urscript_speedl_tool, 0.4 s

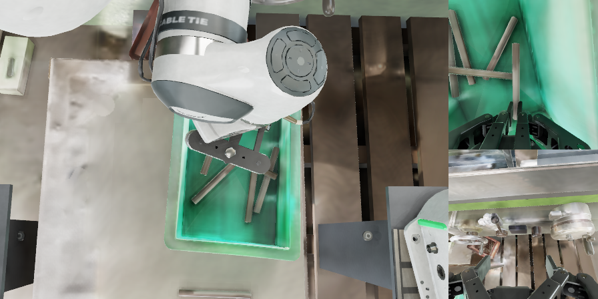R 486 342 345, -2 87 49, 100 4 -4, 89. L 39 749 195, -16 98 9, -93 -18 31, 11. Camera 809, 5 98 18, 100 -5 0

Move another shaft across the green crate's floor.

speedl(in_tool([0.000, 0.000, 0.000, 0.00, 0.00, 0.00]), a=5) # right
rq_move(0) # right
speedl(in_tool([-0.016, -0.005, -0.044, 0.15, -0.04, -0.65]), a=5) # left
rq_move(254) # left
